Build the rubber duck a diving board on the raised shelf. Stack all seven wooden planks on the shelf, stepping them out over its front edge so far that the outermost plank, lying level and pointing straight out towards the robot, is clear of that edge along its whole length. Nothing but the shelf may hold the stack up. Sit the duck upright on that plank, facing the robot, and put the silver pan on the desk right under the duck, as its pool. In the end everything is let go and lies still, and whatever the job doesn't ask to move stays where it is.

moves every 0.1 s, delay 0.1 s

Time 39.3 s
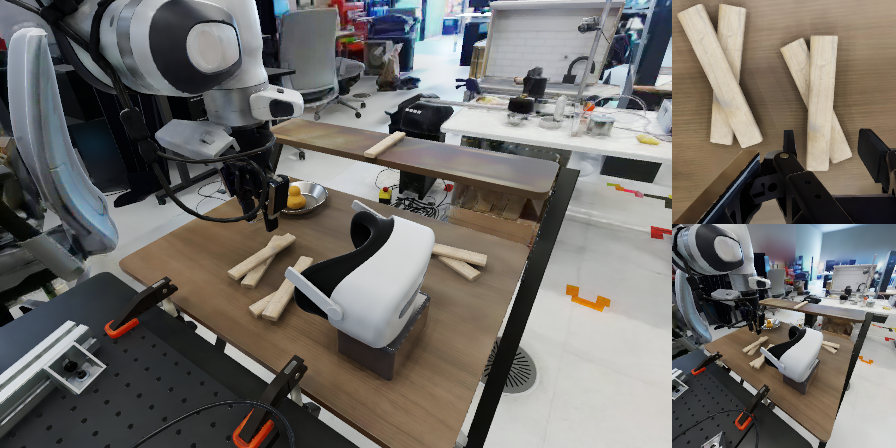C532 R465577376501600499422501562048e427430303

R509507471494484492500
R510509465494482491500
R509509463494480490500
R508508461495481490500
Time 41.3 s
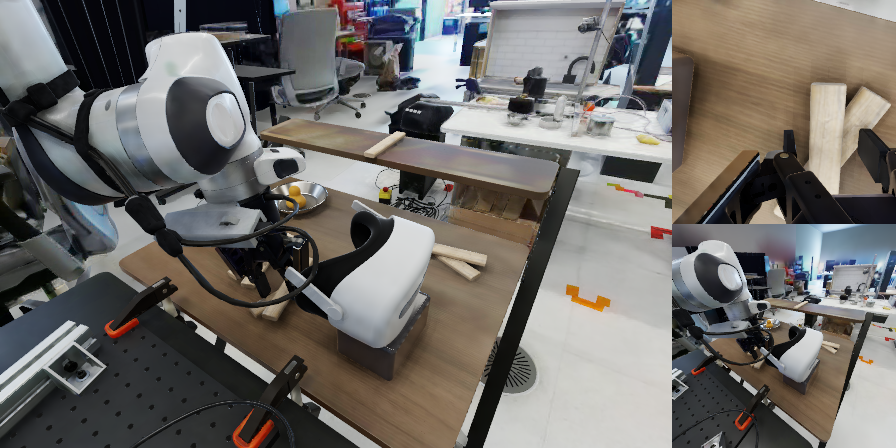C532 R474593350519598492407520532048e429433307

hold
R501498499
R501498499
hold
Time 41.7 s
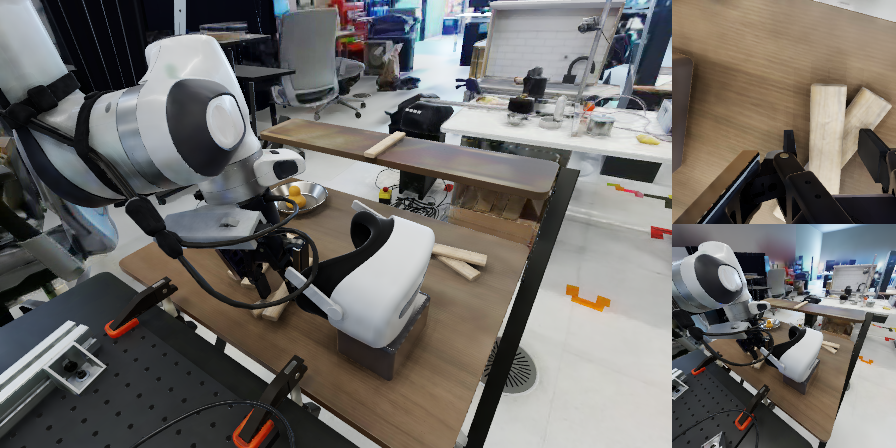C532 R475593350519598492407520532048e429433307

hold
hold
R499500498
R499500498
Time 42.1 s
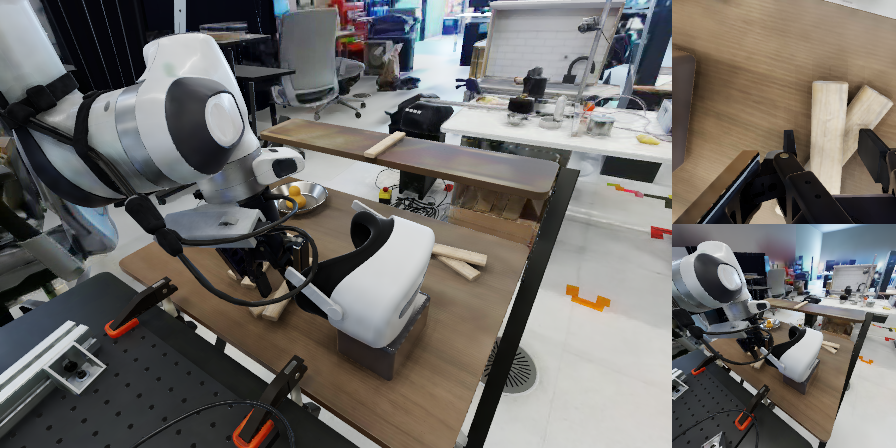C532 R475593350520598493408521532048e428433308

hold
hold
hold
R500499500501500500460
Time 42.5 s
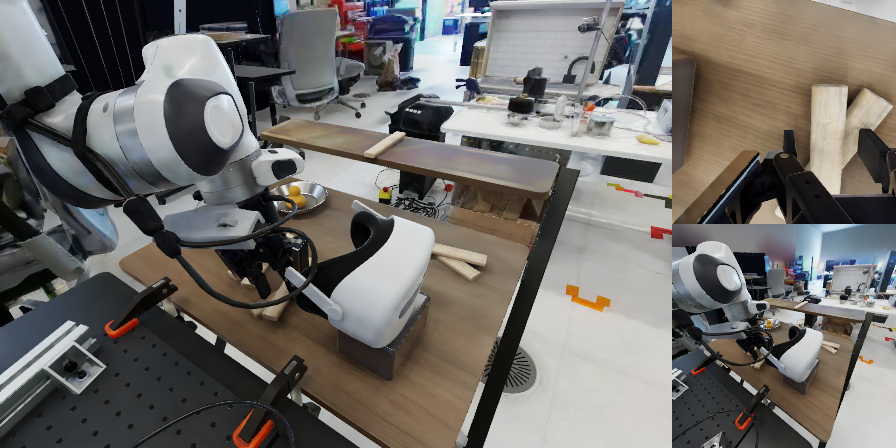C532 R475593349520598492408521532048e428433308

R500499500501500500460
R500499500500500500460
R500499500500500500464
R500499500500500500474
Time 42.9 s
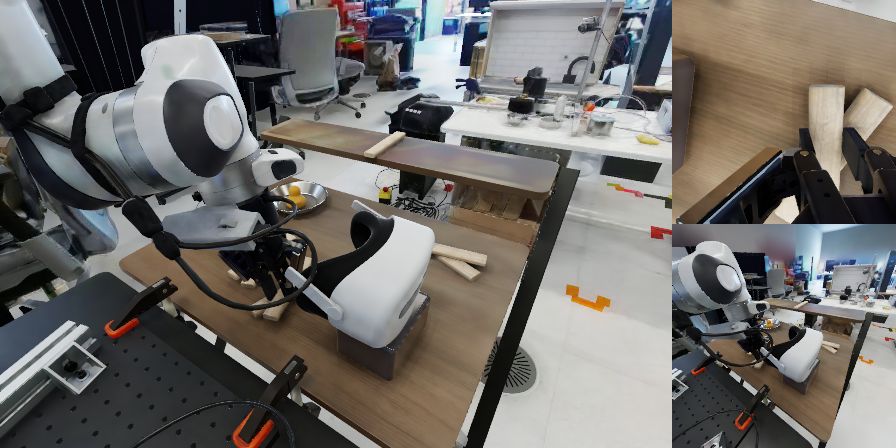C532 R475593349520598493408521532024e428433308

R500499500500500500477
R500499500500500500477
R500499500500500500477
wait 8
R500490500
R500481501
R509463511
R517448520499502500490
